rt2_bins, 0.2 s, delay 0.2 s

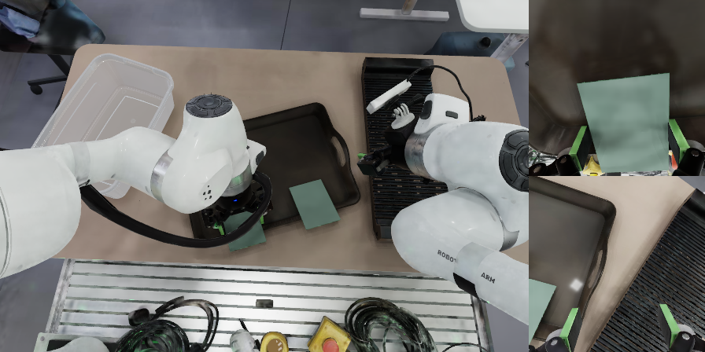R 482 -223 265, 48 19 -86, 60 -78 17, 88. L 323 59 155, -30 -11 -95, 32 -95 0, 85. Camera 153 2 906, 36 2 -93, 5 -100 0

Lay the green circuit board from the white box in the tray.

0 128 128 128 128 128 128 0 128 128 128 128 128 128 139
